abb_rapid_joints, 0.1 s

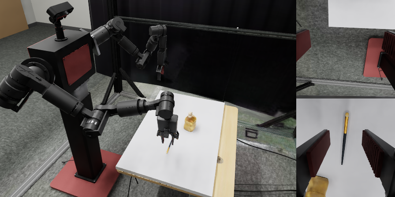R joints -35 93 116 -58 8 105 96, 586 -96 88, -1 25 -97, -99 -11 -2, 45. L joints 52 72 -95 -113 -47 143 -50, 364 470 149, -3 1 -100, 2 -100 -1, 86. Camera 783 -943 960, -28 77 -56, 94 34 0
T_ROB_R: MoveAbsJ [-35.0,93.4,115.6,-58.2,8.1,104.9,96.0], vmax, fine, tool0;
T_ROB_R: g_MoveTo 45.1;
T_ROB_L: MoveAbsJ [51.6,72.5,-95.3,-112.8,-47.1,142.7,-50.1], vmax, fine, tool0;
T_ROB_L: g_MoveTo 85.6;

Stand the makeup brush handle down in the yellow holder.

T_ROB_R: MoveAbsJ [-35.2,94.6,116.7,-53.0,7.1,98.7,99.6], vmax, fine, tool0;
T_ROB_R: g_MoveTo 45.3;
